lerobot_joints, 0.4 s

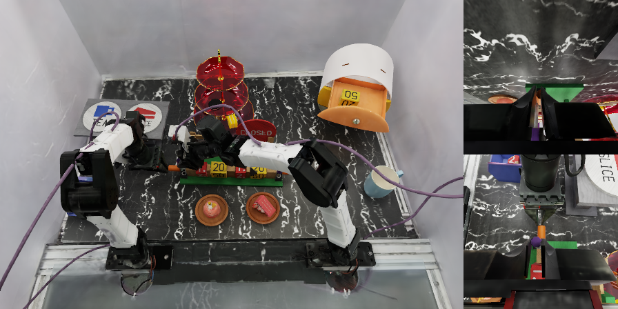R joints 54 117 82 6 -29 -17, 274 185 116, 6 90 -43, 100 -5 3, 17. L joints 2 97 61 -55 7 -88, 286 256 47, 1 -11 -99, 100 -2 1, 5. Camera -189 3 940, 51 1 -86, -1 -100 -2
{"right_j1.pos": 54.1, "right_j2.pos": 117.2, "right_j3.pos": 82.2, "right_j4.pos": 5.7, "right_j5.pos": -29.5, "right_j6.pos": -17.2, "right_grip.pos": 18, "left_j1.pos": 1.8, "left_j2.pos": 96.6, "left_j3.pos": 61.5, "left_j4.pos": -54.7, "left_j5.pos": 6.7, "left_j6.pos": -87.9, "left_grip.pos": 5}

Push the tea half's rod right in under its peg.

{"right_j1.pos": 53.9, "right_j2.pos": 118.6, "right_j3.pos": 82.3, "right_j4.pos": 5.4, "right_j5.pos": -29.6, "right_j6.pos": -17.4, "right_grip.pos": 0, "left_j1.pos": 2.9, "left_j2.pos": 96.8, "left_j3.pos": 62.6, "left_j4.pos": -55.2, "left_j5.pos": 5.3, "left_j6.pos": -86.0, "left_grip.pos": 4}
